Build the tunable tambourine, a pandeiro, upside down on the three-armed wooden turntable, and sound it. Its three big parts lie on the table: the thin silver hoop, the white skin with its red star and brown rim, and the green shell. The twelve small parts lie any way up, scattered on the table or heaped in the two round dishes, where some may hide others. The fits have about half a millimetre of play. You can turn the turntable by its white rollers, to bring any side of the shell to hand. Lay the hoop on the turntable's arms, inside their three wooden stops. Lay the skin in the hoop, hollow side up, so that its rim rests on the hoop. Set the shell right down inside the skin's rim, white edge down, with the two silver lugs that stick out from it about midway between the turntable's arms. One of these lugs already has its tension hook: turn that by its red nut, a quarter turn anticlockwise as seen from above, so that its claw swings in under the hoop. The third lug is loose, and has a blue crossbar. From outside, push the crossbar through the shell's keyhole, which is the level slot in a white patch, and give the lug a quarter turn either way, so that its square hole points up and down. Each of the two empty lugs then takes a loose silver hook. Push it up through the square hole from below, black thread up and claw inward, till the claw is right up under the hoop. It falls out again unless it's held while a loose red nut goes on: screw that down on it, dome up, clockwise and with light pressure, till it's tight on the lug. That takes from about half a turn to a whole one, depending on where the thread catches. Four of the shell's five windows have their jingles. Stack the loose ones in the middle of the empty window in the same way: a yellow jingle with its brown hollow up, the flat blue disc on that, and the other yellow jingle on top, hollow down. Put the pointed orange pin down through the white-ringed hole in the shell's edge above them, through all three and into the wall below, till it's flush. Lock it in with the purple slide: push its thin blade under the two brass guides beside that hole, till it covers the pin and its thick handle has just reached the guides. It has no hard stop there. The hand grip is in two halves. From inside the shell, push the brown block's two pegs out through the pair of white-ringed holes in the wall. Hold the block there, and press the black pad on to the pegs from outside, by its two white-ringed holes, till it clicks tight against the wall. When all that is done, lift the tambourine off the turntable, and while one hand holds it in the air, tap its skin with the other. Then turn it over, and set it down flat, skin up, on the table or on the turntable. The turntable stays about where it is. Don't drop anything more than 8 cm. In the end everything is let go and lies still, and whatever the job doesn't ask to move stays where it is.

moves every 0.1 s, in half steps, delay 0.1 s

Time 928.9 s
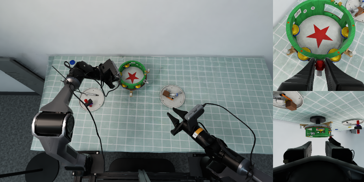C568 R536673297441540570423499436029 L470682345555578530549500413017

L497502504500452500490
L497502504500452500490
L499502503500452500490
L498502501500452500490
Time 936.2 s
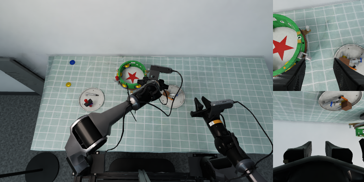C568 R571673313484541590401499483029 L518678337513581557597501477048

L588556486498532497500
L563540490498522497500
L557546491498520497500
L555552492498518497500
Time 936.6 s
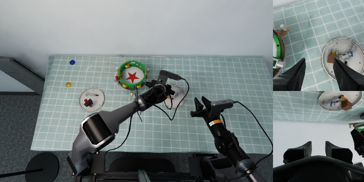C568 R571672313484541590401499483029 L528686335521581554593501462048

L557556491500518496500
L551554490500518496500
L539546492500512496500
L527540494498508497500
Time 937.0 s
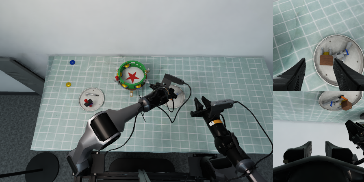C568 R571672313484541590401499483029 L535694335526581552589500455048

L519538494
L515536494
L512534493
L510532494499502498500
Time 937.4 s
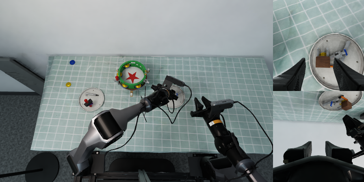C568 R571672313484541590401499483029 L537698334528581551588499452048

L510530494
L511530496499502498500
L509526495
L509520495
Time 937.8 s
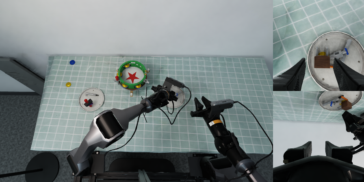C568 R571672313484541590401499483029 L538701334529581551588499452048

L507516496
L507512496
L507512496
L507512496
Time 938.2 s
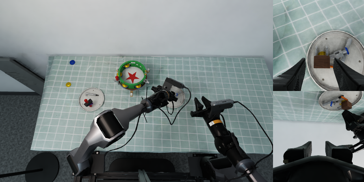C568 R571672313484541590401499483029 L538702334529581551587499452048

L505510497
L503506498
hold
hold
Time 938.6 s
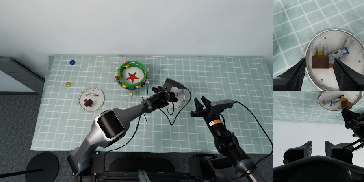C568 R571672313484541590401499483029 L539703334529581550587499451048

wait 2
L500504500
L502510499501502502500
L502514499
L500518500
L499518498501500502500
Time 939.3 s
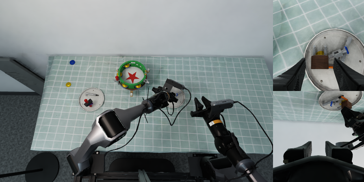C568 R571672313484541590401499483029 L539705334529581550587499451048

L499516498
L500516500
L502516499503500501500
L500514500
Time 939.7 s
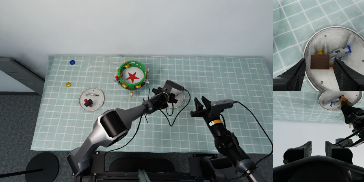C568 R571672313484541590402499483029 L539707334529581551587500451048

L500510500
L500504500
hold
hold
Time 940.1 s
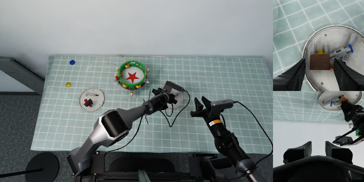C568 R571672313484541590402499483029 L539709334529581552587501451048

L500500500501498502489
L500500500500498500489
L500500500500500500493
hold
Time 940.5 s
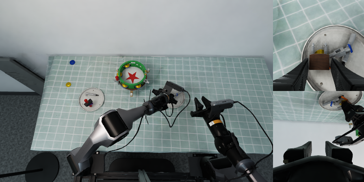C568 R571672313484541590402499483029 L539709334529580552587501451038

hold
hold
L498500501498500501462
L498500501498500501462
L498500501500498500467
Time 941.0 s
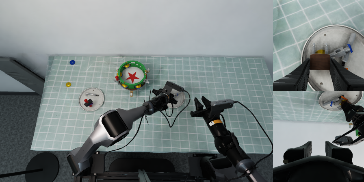C568 R571672313484541590402499483029 L539709334529581552587501450034

L497500502500498500467
L497500502500498500467
hold
hold
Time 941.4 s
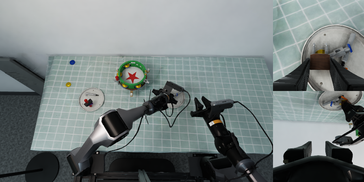C568 R571672313484541590402499483029 L539709333529581552587501451033

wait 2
L497474499
L497448499
L486406508
L482368517
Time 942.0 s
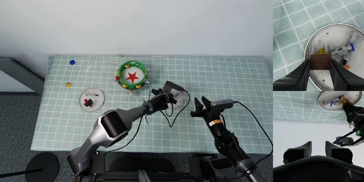C568 R571672313484541590402499483029 L538707333526582551588502452033

L464356529503504496490
L442362539
L423382547
L413394550501506497490
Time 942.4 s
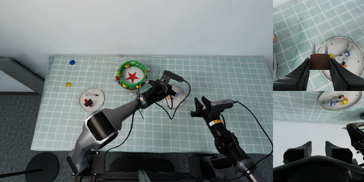C568 R571672313484541590402499483029 L531686338527582551587502451033

L420414546501506497490
L429428541503508496490
L437438539503506496490
L462452526503506496490
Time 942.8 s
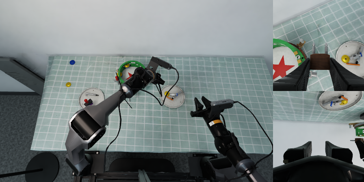C568 R571672313484541590402499483029 L516675346527582550587502451033

L458458528503506496490
L449462533503506496490
L439460538503506494490
L454464532504506495490
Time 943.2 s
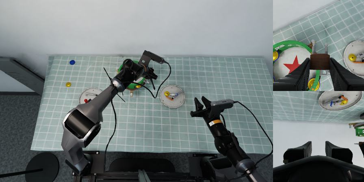C568 R571672313484541590402499483029 L507671351528583548586501449033

L457480533504506495490
L453496535504506495490
L443508538504506495490
L454536532505504497490
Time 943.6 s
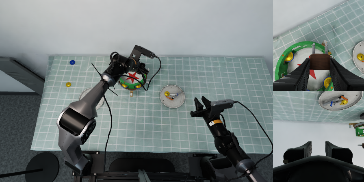C568 R571672313484541590402499483029 L498670356529583547585500447033

L474552523505502497490
L491556516
L502550512
L506540510
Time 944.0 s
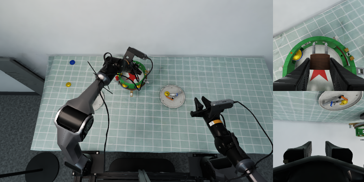C568 R571672313484541590402499483029 L492678359530583547585500447033

L506530510504502495490
L505516509
L505514509
L504512507
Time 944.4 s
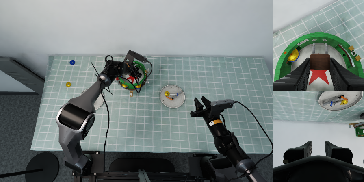C568 R571672313484541590402499483029 L492684359531583547584499446033

L504516507
L504518507
L504516507
L504514507
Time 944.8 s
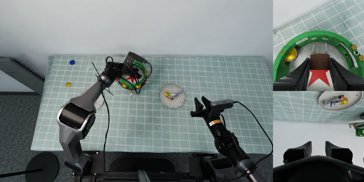C568 R571672313484541590402499483029 L492686359531583547584499446033

L504508507
L504504507
L504500507
L504498507
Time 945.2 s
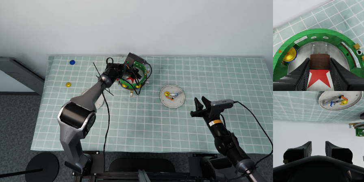C568 R571672313484541590402499483029 L492688359531582547584499446033

L503498505
L500500504
hold
hold
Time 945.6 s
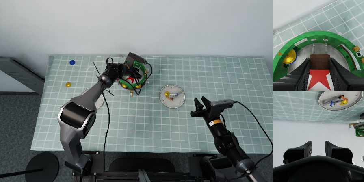C568 R571672313484541590402499483029 L493688360532581548584499446033

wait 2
L503500501
L504502503
L506502503
L507500505
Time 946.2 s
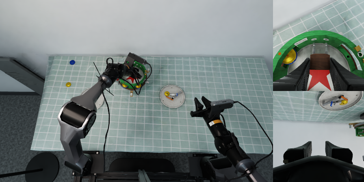C568 R571672313484541590402499483029 L493689360532582548584499446033

L507496505
L506494506
L504492507
L504490507
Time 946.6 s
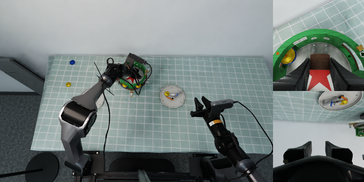C568 R571672313484541590402499483029 L493690360532582547584499446033

L504490507
L503490505
L502492503
L501496502
L503496501
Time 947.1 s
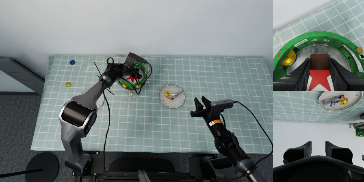C568 R571672313484541590402499483029 L493689361532582548584499446033

hold
hold
L503500501
hold
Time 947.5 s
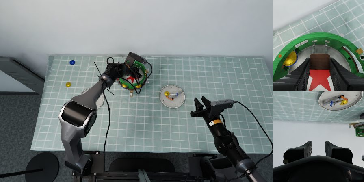C568 R571672313484541590402499483029 L493689361532581549584499446033

L504500503
L503502501
L503504501
L503504501
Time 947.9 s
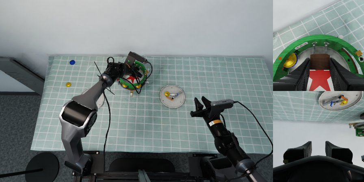C568 R571672313484541590402499483029 L493688362532581549584499446033

L503504501
hold
L501502502
L501502502
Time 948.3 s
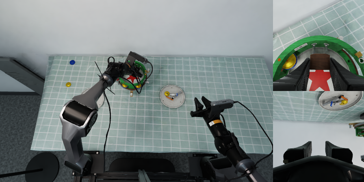C568 R571672313484541590402499483029 L494688362532581549584499446033

L501502502
L502502503
L503502505
L505502509
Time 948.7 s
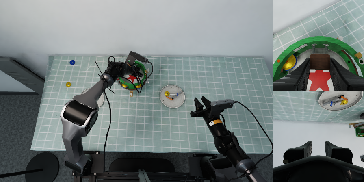C568 R571672313484541590402499483029 L494688362532581549584499446033

L500500500
hold
hold
hold
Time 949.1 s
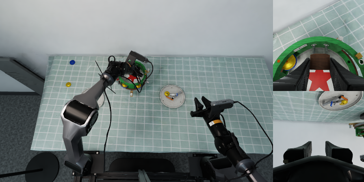C568 R571672313484541590401499483029 L494688362532582548584500446033

hold
L500500500
L500500500
L502498499
L503498501
hold
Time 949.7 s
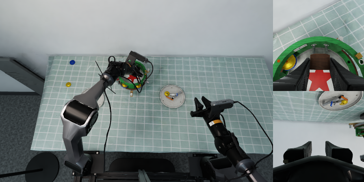C568 R571672313484541590401499483029 L494688362532582548584500446033

L504498503
L505498504
L506498506
L506498506
L508498510
L509498511
L510498513
L510498515
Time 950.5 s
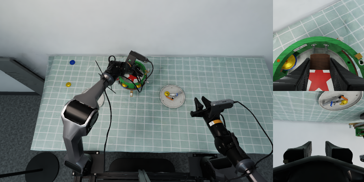C568 R571672313484540590401499483029 L494688363531582548584499446033

L511498517
L510498515
L510498515
L510498513
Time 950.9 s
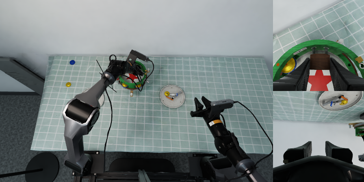C568 R571672313484540590401499483029 L495688364532582548584499446033

L510498513
L510498513
L510498513
L510500513
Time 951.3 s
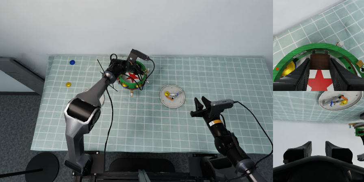C568 R571672313484540590401499483029 L496688365532582548584499446033

L508500510
L507498508
L505498504
L505500504
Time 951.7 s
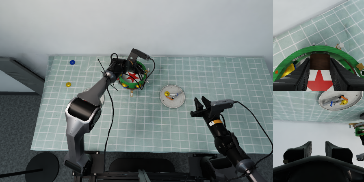C568 R571672313484540590401499483029 L496688366532582548584499446033

L505500504
L505498504
L505498504
L504500503
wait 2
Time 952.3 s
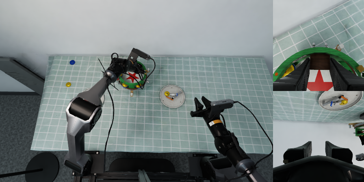C568 R571672313484540590401499483029 L497688367531582548584499446033

hold
L500500500500502500514
L499500498500502500510
L499500498500502500508
hold
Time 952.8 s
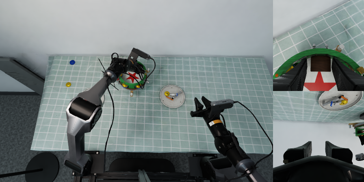C568 R571672313484540590401499483029 L497688367532582548584499446043

hold
hold
hold
hold
hold
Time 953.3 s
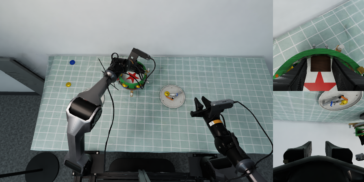C568 R571672313484540590401499483029 L497688367532582548584500446043

R497508506495494487500 L492478490
R495516512488486475500 L486456483
R493522516485480465500 L476438465500498500500
R491526516481478462500 L467430449
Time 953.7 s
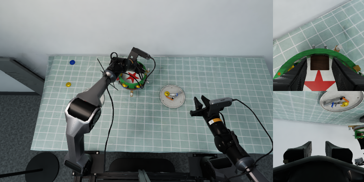C568 R571673314483544589402505479029 L497685366533581549584499445043

R494524510485484469500 L471450456
R496520509487486473492 L468466447502494499489
R496522509487484473492 L463476434506492494489
R495520512486484476500 L461474426510490492494
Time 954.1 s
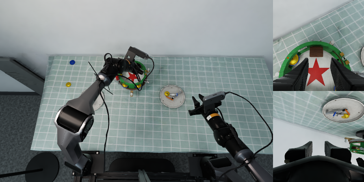C568 R570676317484553583407520469024 L494676358534580550584499446036

R492520511485482474500 L465476424516488487500
R492522511486480471500 L471482422518488483500
R494522510486480471500 L476490424519488480500
R492522511486478471500 L481504424522488481500
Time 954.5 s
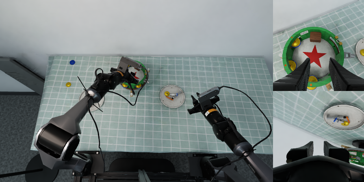C568 R569678319484560578413529460022 L488673345535573559587497451033

R491522512485476469500 L485514424525488484500
R493520508487480473500 L488516438523488487500
R494520510485478474500 L493530447520490491500
R494520510485478474500 L496544452519490494500
